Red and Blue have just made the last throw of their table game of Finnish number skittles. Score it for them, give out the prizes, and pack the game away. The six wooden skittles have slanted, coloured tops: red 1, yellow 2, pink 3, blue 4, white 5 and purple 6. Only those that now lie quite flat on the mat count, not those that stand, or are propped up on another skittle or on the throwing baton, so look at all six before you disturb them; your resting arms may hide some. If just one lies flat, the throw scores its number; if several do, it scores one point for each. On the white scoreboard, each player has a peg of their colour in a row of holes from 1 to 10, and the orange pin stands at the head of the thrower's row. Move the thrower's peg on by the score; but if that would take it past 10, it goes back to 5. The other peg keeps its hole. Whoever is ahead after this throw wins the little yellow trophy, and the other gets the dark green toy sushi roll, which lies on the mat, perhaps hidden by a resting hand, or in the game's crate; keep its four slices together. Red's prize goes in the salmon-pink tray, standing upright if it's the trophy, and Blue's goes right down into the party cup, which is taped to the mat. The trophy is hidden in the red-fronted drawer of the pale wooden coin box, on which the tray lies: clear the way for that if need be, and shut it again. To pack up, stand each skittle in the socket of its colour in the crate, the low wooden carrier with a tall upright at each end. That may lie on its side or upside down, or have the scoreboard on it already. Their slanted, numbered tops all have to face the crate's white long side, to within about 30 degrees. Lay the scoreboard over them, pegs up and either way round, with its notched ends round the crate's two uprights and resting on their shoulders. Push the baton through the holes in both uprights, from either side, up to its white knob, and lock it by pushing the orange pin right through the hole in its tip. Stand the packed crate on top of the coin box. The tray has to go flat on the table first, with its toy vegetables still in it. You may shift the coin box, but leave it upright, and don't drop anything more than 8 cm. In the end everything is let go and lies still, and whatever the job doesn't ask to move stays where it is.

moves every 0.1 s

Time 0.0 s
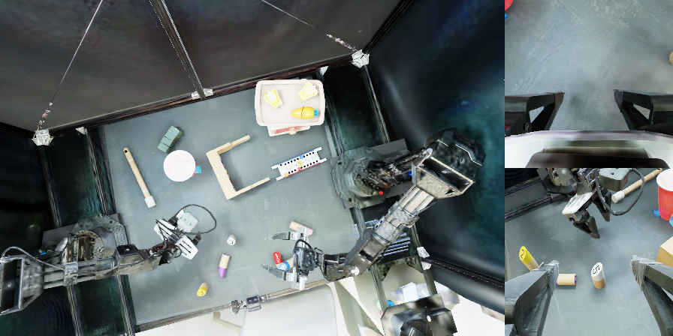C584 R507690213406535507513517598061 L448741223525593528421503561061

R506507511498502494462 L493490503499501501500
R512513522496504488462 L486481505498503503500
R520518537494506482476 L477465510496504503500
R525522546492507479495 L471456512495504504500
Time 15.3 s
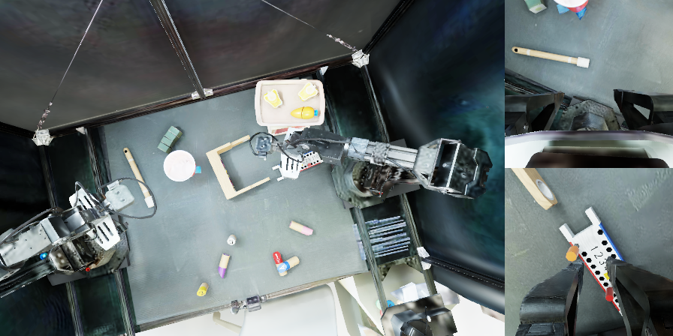C584 R523724278483597485511517598017 L410688237508599507438499579061

R429490520497479520500
R430492523499480520500
R432494527502481521500
R433496529504481522500
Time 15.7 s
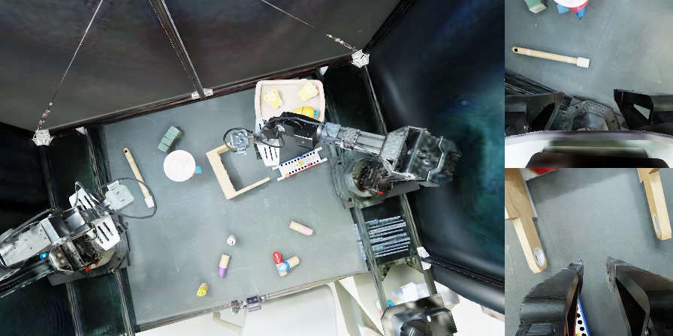C584 R501724285467592478479516596017 L410688237508599507438499579061

R441499530505483522500
R448501529506486520500
R462502524505491517500
R473502518505494513500
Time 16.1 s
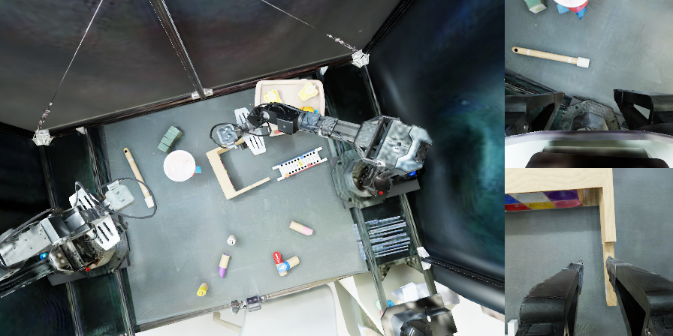C584 R486728293454586476459503591017 L410688237508599507438499579061

R484497512503498509500
R490493508501500505500
R493491506500501504500
R495490505500501503500
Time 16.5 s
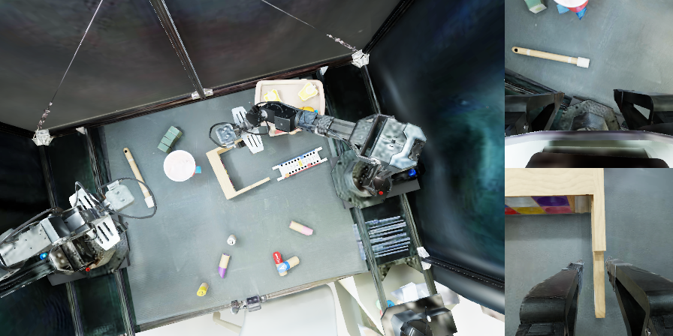C584 R484729294452584476457501590017 L410688237508599507438499579061

R496490505500501503500
R496490505500501503500
R496491505
R497492503
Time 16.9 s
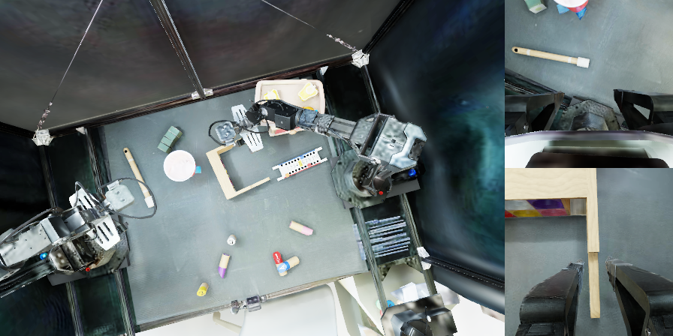C584 R483728295450583477458500591017 L410688237508599507438499579061

R498494500
R499495500
R499497500
hold
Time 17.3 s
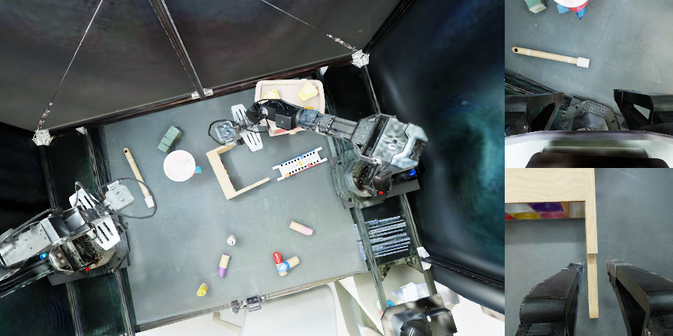C584 R483727295449583477458500591017 L410688237508599507438499579061

hold
hold
R495508497500500500513
R490517494499500500513
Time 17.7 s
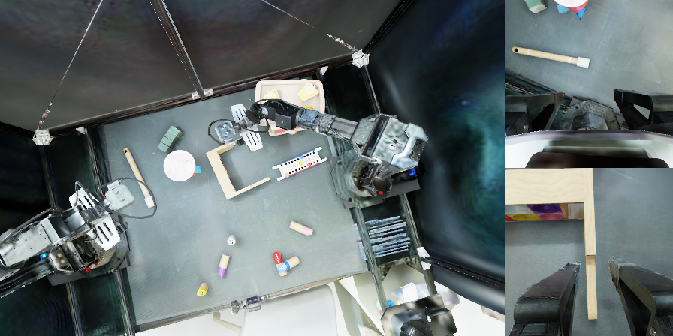C584 R482727296448582477458499591025 L410688237508599507438499579061

R486526491498500500508
R485531488
R486528488
R489525489
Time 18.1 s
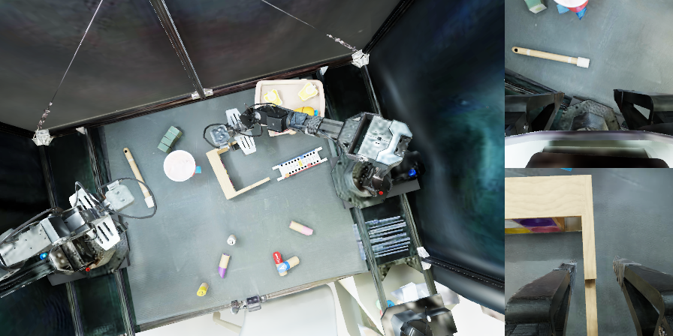C584 R477734293447582477459500591030 L410688237508599507438499579061

R494518492
R498512495
R500508496
R500507496
R501508496
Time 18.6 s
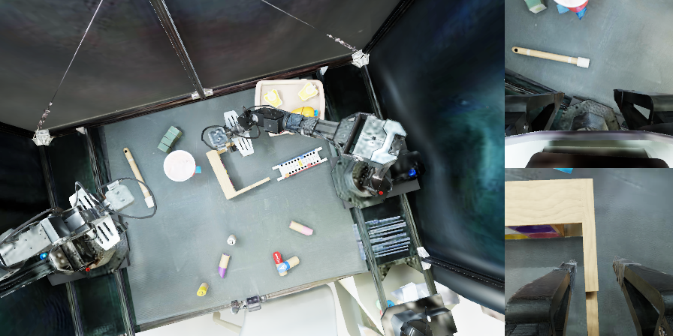C584 R475736293447582476459500591030 L410688237508599507438499579061

R501508496
R501506496
R501503497
R501502498
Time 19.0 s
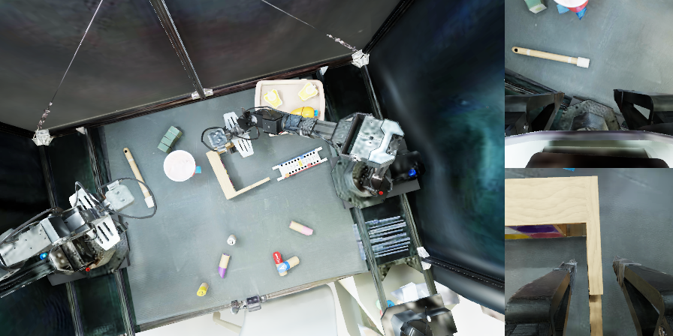C584 R475738292448582476458500591030 L410688237508599507438499579061

hold
hold
hold
R501501500500500501470
R501500500500500501470
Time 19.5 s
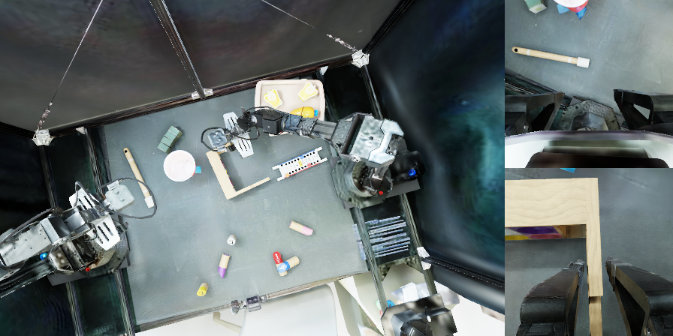C584 R475738292448582476458500591013 L410688237508599507438499579061

R501501500499500500484
R502502500499500499491
R502501501500500500491
R501501501500500500491
R501490500
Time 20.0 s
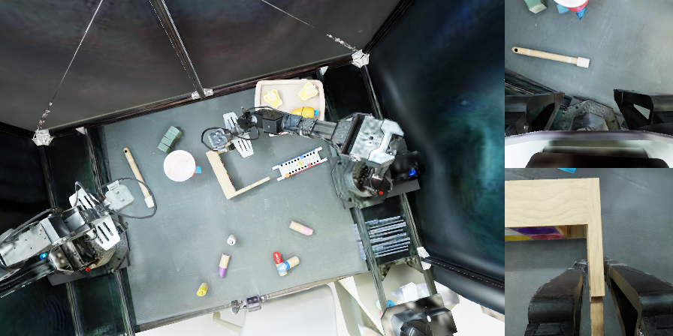C584 R475738292448582476458500591010 L410688237508599507438499579061

R501478501
R500467500
R496457502
R494456502506496501491
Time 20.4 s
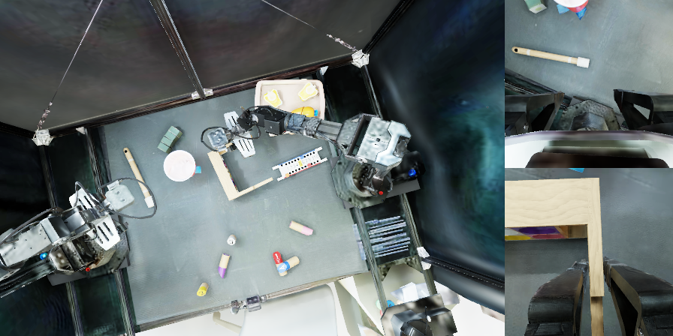C584 R477732291452584474457503590010 L410688237508599507438499579061

R494460501509492499491
R494464497512487497491
R493466493513485497491
R494467490514484497491
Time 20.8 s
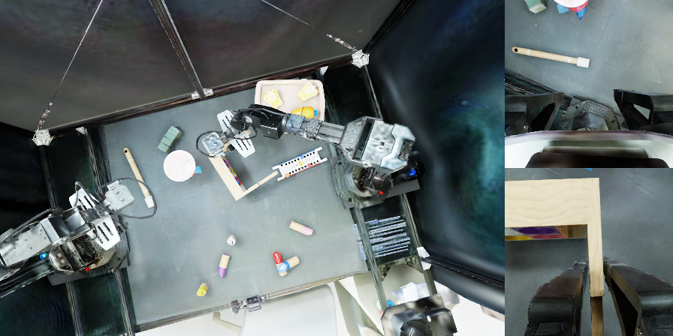C584 R478725290462590478444496583010 L410688237508599507438499579061

R493468490514485497491
R493470489514485497491
R493471489514485498491
R494474488514485498491
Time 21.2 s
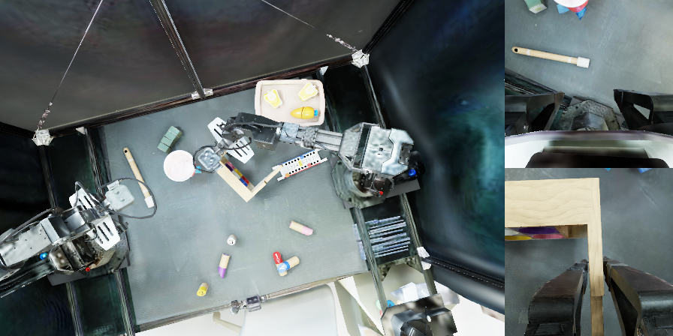C584 R478719286472595486429489569010 L410688237508599507438499579061

R494476487514485499491
R494478487514485499491
R494479487514484499491
R494480487514484499491
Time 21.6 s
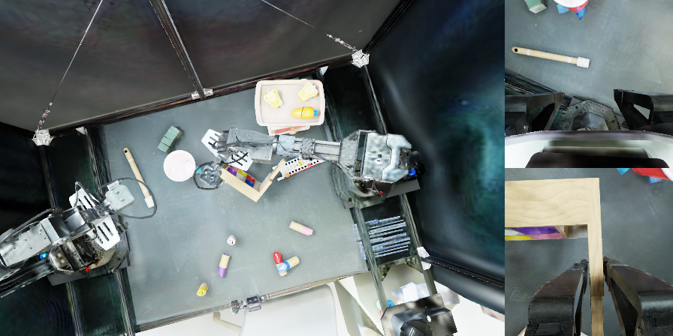C584 R478716281479598497417484553010 L410688237508599507438499579061

R494481486515484500491
R494483486515484500491
R494484485515484500491
R494485485514484500491
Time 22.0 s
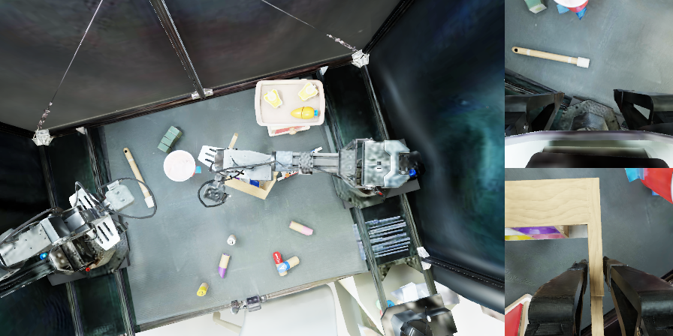C584 R478714276483598509408481533010 L410688237508599507438499579061

R494486486514483501491
R494488486514483501491
R494489485515483501491
R495490485515484501491
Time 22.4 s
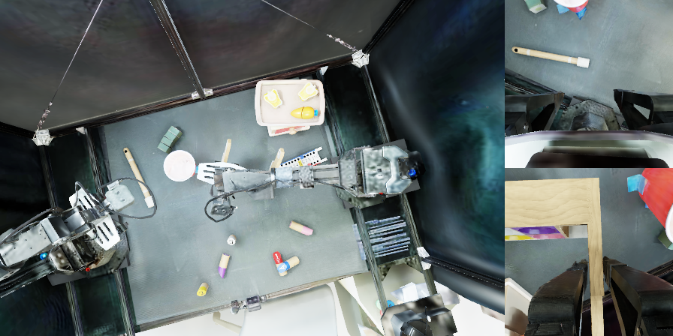C584 R477712271481596521403479511010 L410688237508599507438499579061

R496492485514483501491
R497495486514483501491
R497495486514483502491
R497496486515483503491
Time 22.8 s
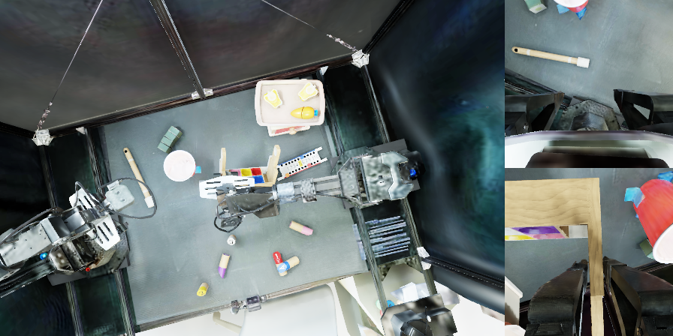C584 R477713266477592532403480489010 L410688237508599507438499579061

R497495485515483503491
R497493485514482503491
R497493486514482504491
R496493486514482505491
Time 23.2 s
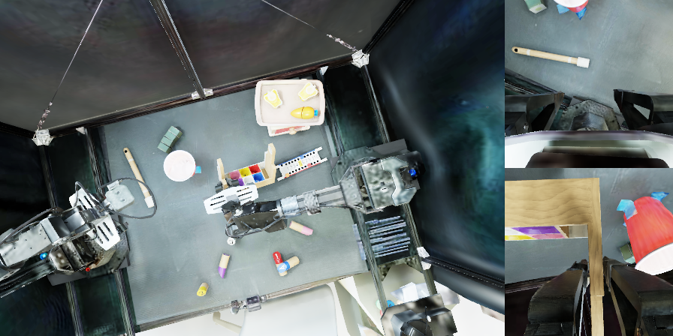C584 R477715261470586541407483468010 L410688237508599507438499579061

R496493486514482505491
R496493486514482505491
R496494486513482506491
R496496487513481506491
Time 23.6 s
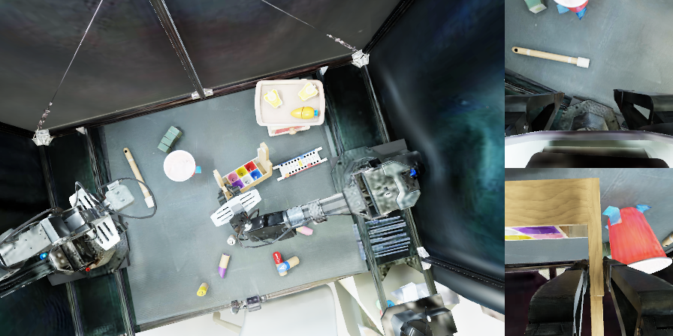C584 R477718256459579546416487447010 L410688237508599507438499579061

R495497487513481507491
R495498487513481507491
R495499486513481507491
R495500487512482507491
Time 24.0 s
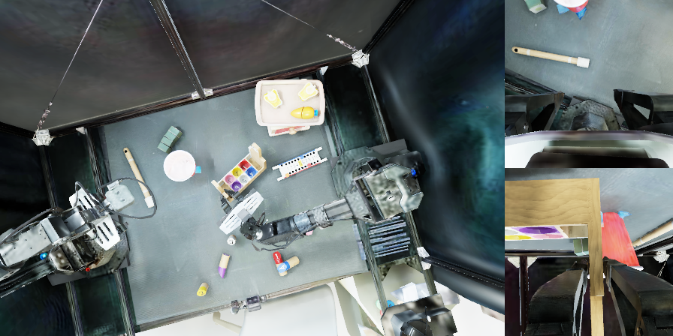C584 R477721252445570546429491430010 L410688237508599507438499579061

R495501489511483506491
R496501491509486505491
R496502494508488504491
R496502495507490503491
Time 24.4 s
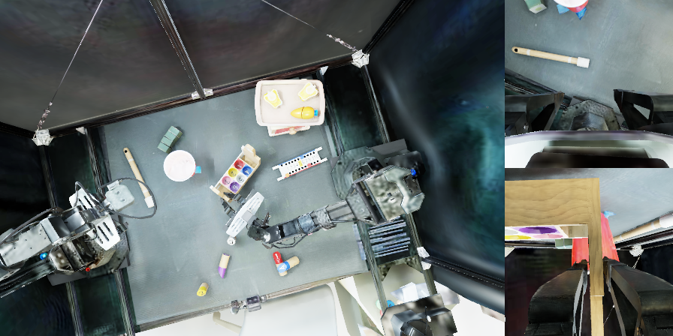C584 R476723250436563544440494420010 L410688237508599507438499579061

R497503495506491503491
R497504495506491503491
R497505495506491503491
R497503495506492502491
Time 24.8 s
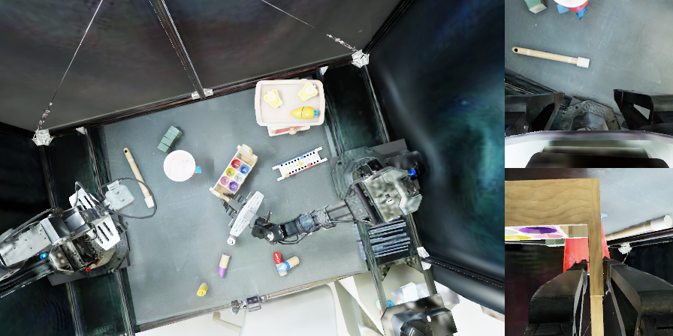C584 R476726249432560542446497416010 L410688237508599507438499579061

R497500496504494502491
R497498497503496501491
R498497497502497501491
R497496497502498501491
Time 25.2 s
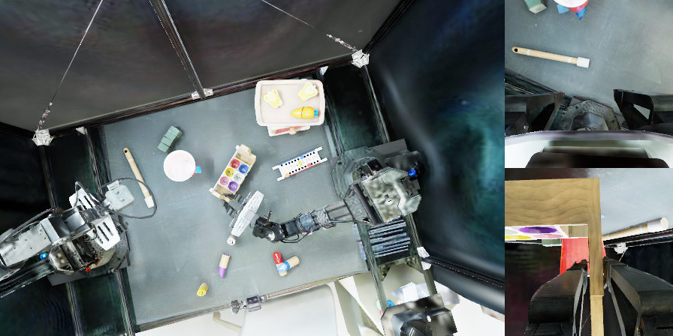C584 R476726249430559541448497415010 L410688237508599507438499579061

R497496497502498501491
R498497497
R498497499
R499498500
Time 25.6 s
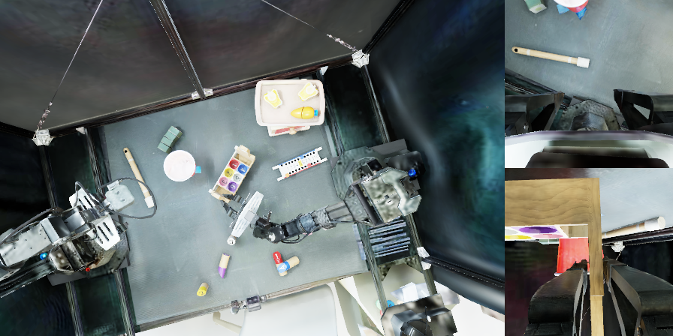C584 R476726249429558541449498414010 L410688237508599507438499579061

R499498499
hold
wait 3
R500503500
R500505499
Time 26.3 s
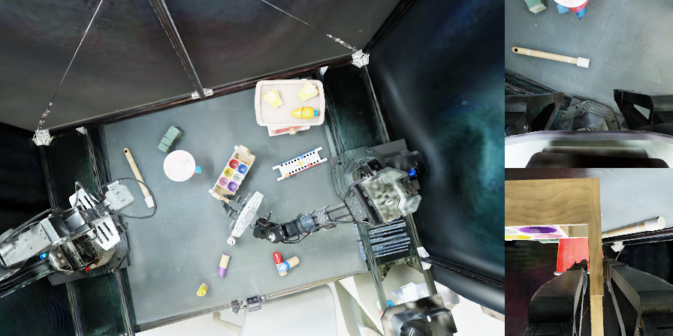C584 R476726249429558541449499414010 L410688237508599507438499579061

R500508499
R500509498
R500509499500501500491
R501508499
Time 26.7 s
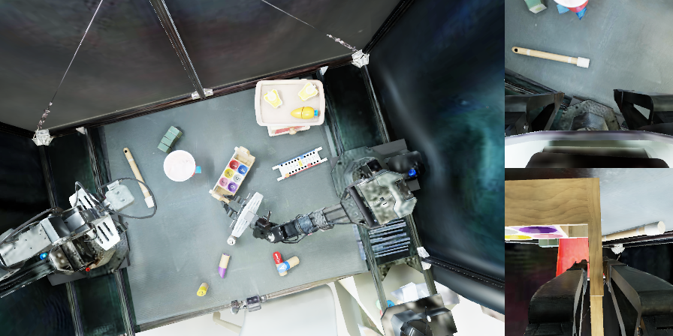C584 R476729248430558541449499414010 L410688237508599507438499579061

R501508500
R500508500
R500508501
R500509501
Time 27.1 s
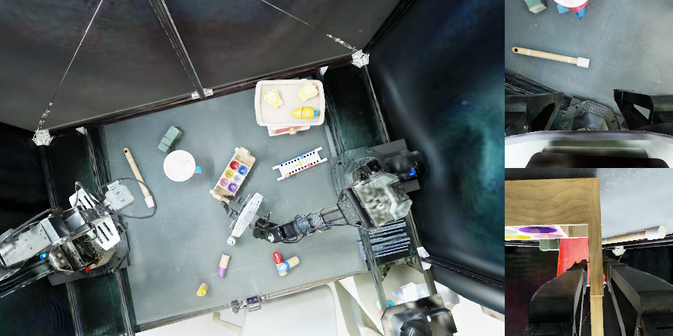C584 R476731248430558542449499414010 L410688237508599507438499579061

R500509501
R501508501
R501506501
R501503501
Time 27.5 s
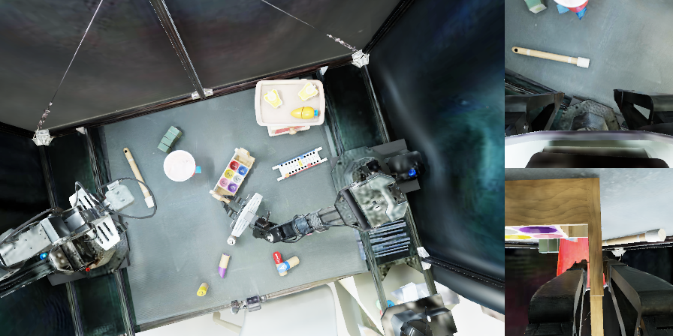C584 R475733248429557542449499414010 L410688237508599507438499579061

R502503501
R502503501
R502503501
R502503501
R502503501
R502503501
R501502501
R501502501
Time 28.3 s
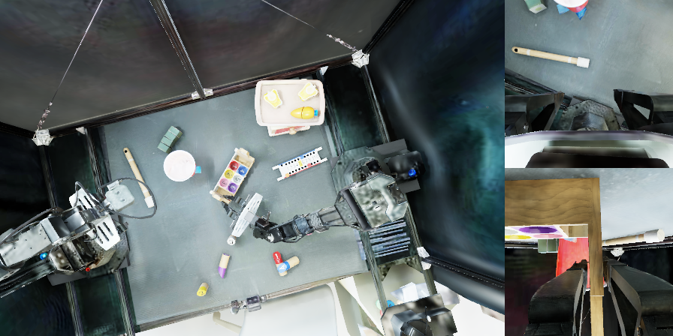C584 R475733248429557541449499414010 L410688237508599507438499579061

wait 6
R501501501500500499515
R501501500500500499515
R501500500500500500512
R499498500
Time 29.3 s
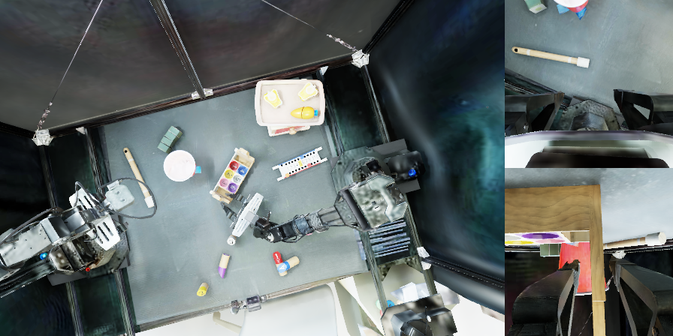C584 R476734248430559541448499414023 L410688237508599507438499579061

R499497500
R499497500
R499498500
R506492496
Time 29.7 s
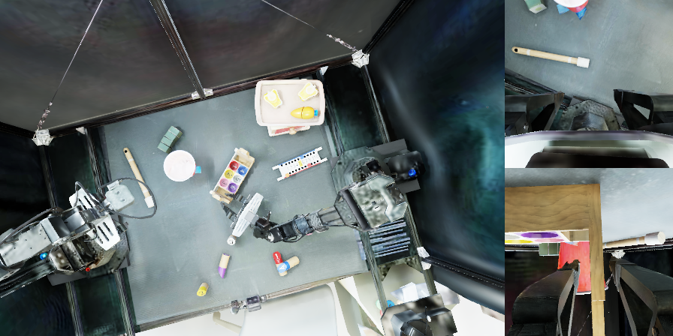C584 R476734248430558541449499414024 L410688237508599507438499579061

R513486491501501500500
R519480487
R522478483
R521478482496502497500
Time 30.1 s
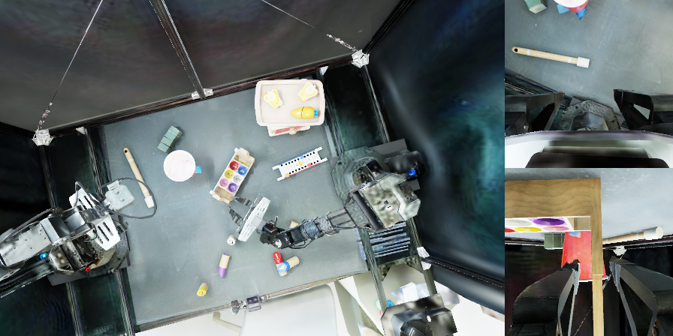C584 R482729245431559543447500415024 L410688237508599507438499579061

R520479481492505494500
R513480472483512489500
R506478461475517485500
R498480452469521481500
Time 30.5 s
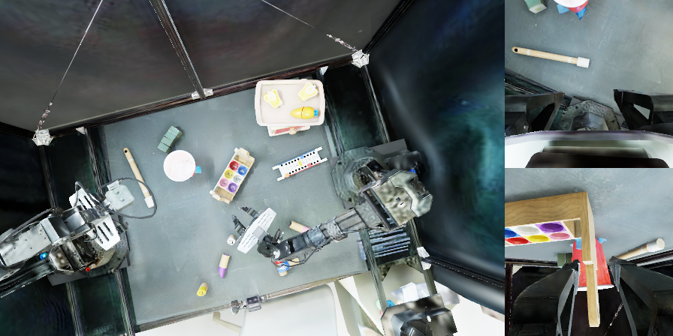C584 R487724235448576539435495424024 L410688237508599507438499579061

R494483447466522480500
R490492449467523478500
R488497453468523478500
R489501461472520481500
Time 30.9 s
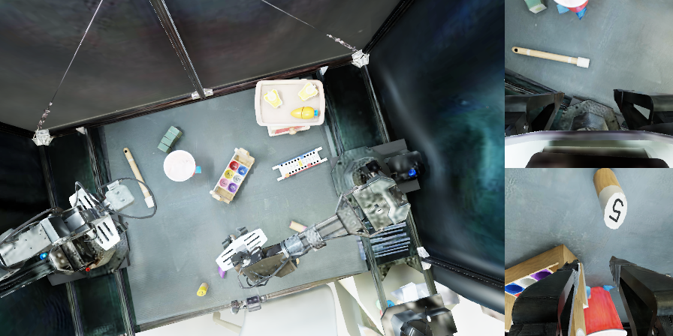C584 R485722219479596517416491447024 L410688237508599507438499579061

R490505468475516485500
R492506478481511490500
R494506486486508493500
R495502492492505497500
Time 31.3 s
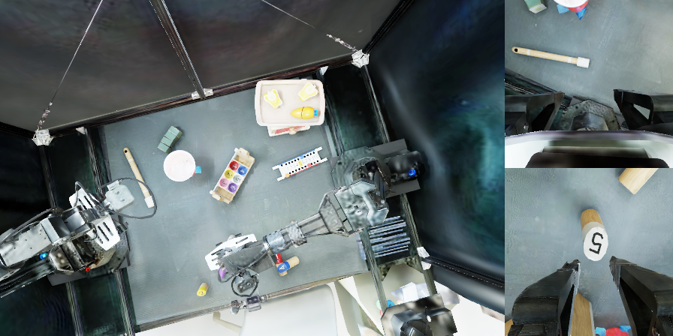C584 R484726214494600500408495460024 L410688237508599507438499579061

R495498494495502499500
R495495495497501501500
R495494496
R495494496
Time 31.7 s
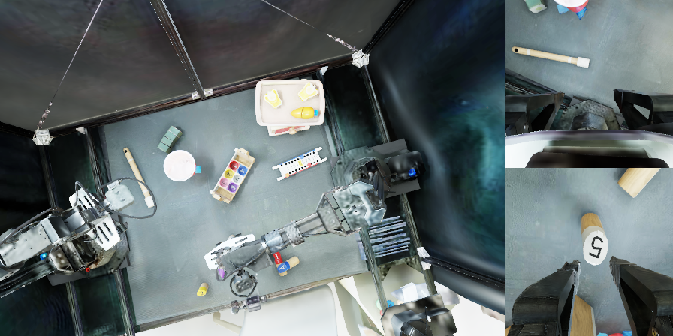C584 R484726213495600499408495461024 L410688237508599507438499579061

R495494496
R497496497
R498498499
R499498499
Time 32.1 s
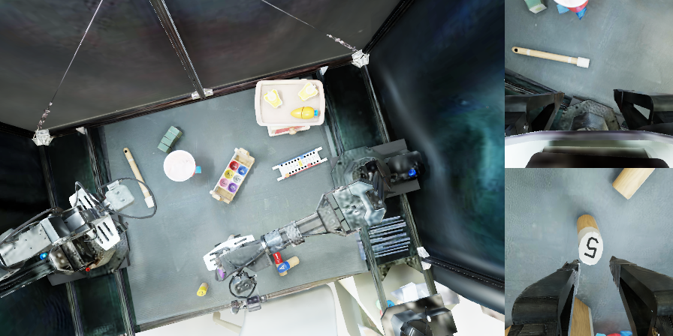C584 R483725212494600497408494461024 L410688237508599507438499579061

R499498500
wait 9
R500510500501500499522
R500520501502500498522
R500530501502500496513
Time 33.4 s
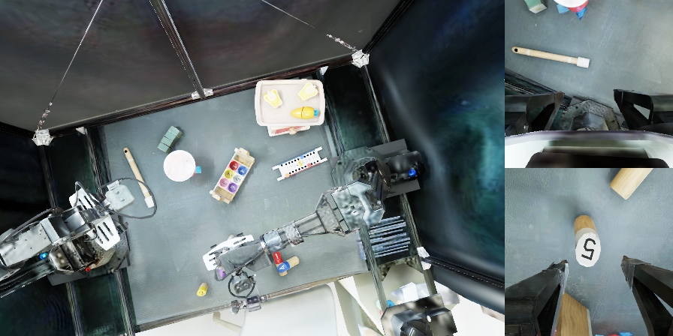C584 R482727212494600498408494461045 L410688237508599507438499579061

R501536502503500495500
R502534502503500495500
R502529502502500496500
R501519502
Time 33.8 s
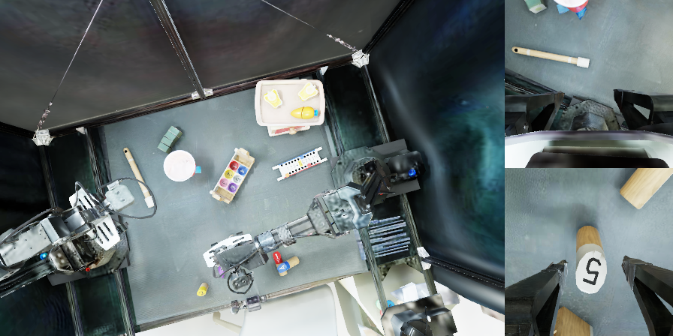C584 R482736212498600499408498462045 L410688237508599507438499579061

R502512501
R502508501
R502508501
R502508501
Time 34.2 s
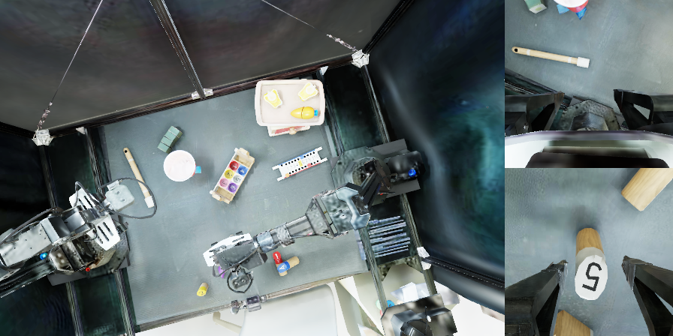C584 R482737212499600500408499462045 L410688237508599507438499579061

R502505501
R502503501
R502502501
R501502501
R502502501
R502502501
hold
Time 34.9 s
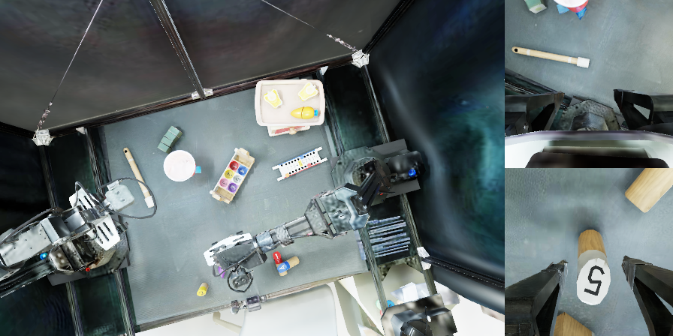C584 R482738213500600500408500462045 L410688237508599507438499579061

hold
hold
hold
R500499500500500500460
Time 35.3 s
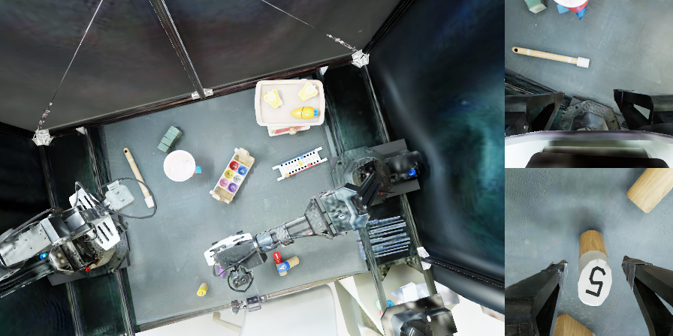C584 R483739213500600500408500462039 L410688237508599507438499579061

R500499500500500500460
R500499500500500500468
R500499500500500500475
R500499500500500500475
R500499500500500500475
R499487500
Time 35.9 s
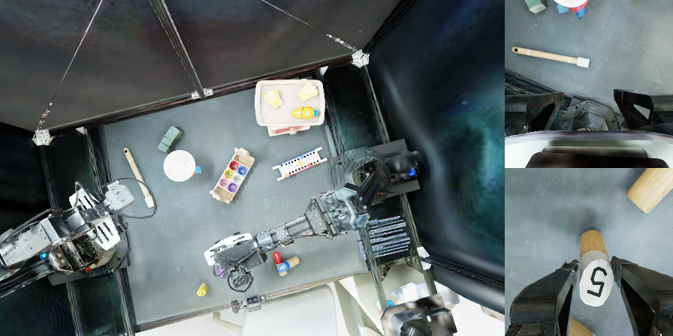C584 R483739213500600500408500462025 L410688237508599507438499579061

R499475500
R497462499499502501490
R495452499499505503490
R495441506498515504490
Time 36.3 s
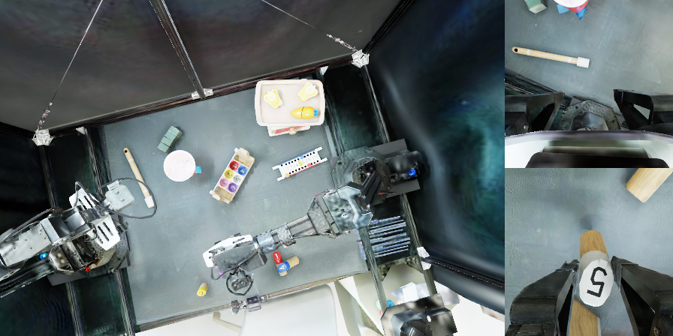C584 R484730213502600501406503466025 L410688237508599507438499579061

R497434514499523503490
R497433526499531503490
R498436534499535503490
R500447541499537503490
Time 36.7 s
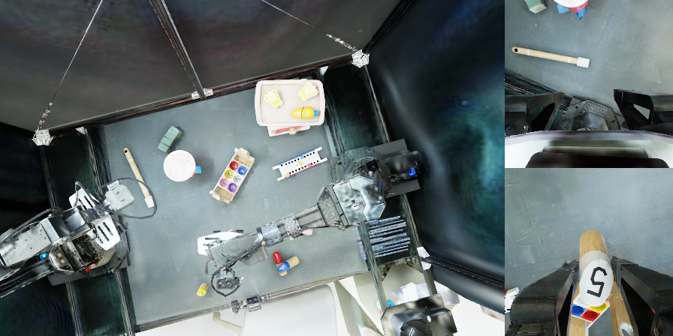C584 R484711223502600501400502504025 L410688237508599507438499579061

R501455543499538503490
R501468545499538504490
R502478546499538503490
R504491547499538502490
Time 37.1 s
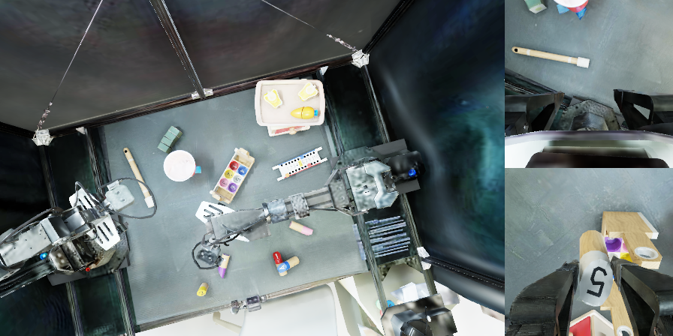C584 R485703239501600501413501550025 L410688237508599507438499579061

R504500547500539502490
R504512547500539502490
R503521545500538502490
R503534541500537502490
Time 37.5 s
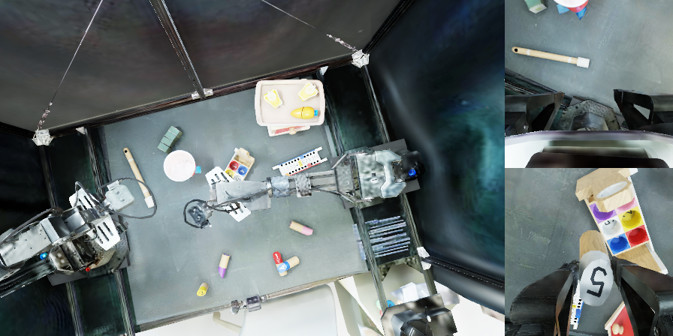C584 R486709255501600501447500585025 L410688237508599507438499579061

R502541538500536502490
R501542527500529502490
R500540518500523501490
R500533508500514501490
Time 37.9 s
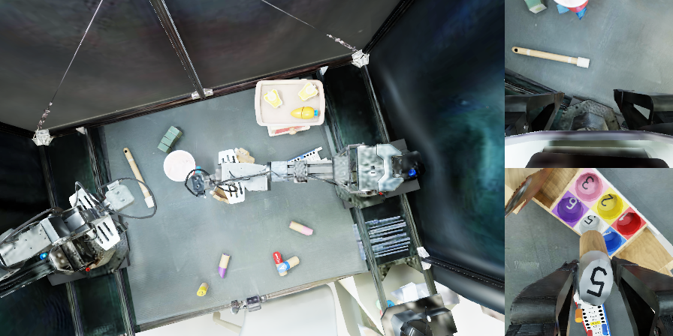C584 R487722265500600501480499598025 L410688237508599507438499579061

R500527503500509500490
R499516500500505500490
R499509500
R500505500
